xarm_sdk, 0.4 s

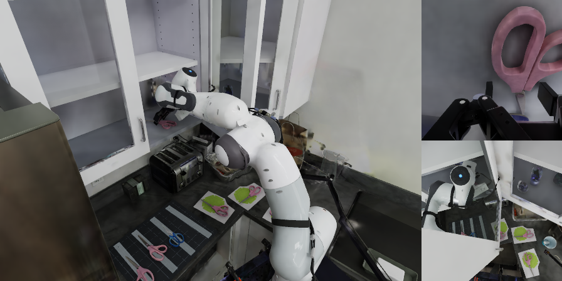R 847 82 490, 51 27 -82, -51 86 -3, 58. Camera -211 460 1067, 71 -46 -54, -55 -84 0
arm.set_servo_cartesian([846.8, 81.8, 490.5, -177.9, 35.1, -148.2])
arm.set_gripper_position(562)

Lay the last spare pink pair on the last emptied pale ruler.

arm.set_servo_cartesian([845.9, 87.3, 494.0, -179.9, 36.1, -147.4])
arm.set_gripper_position(560)
